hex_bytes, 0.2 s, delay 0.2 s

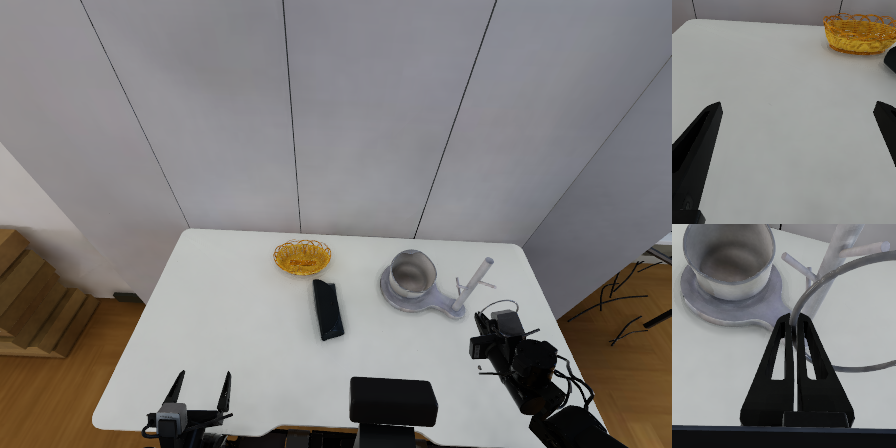R 342 637 305, -6 32 95, 98 -17 12, 6. L -256 711 194, 1 4 100, 100 -5 -1, 97. Camera 831, 2 74 67, 100 -3 0

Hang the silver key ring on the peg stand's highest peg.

7E484B7FD82C7FE7DFFFF800800800800800800000
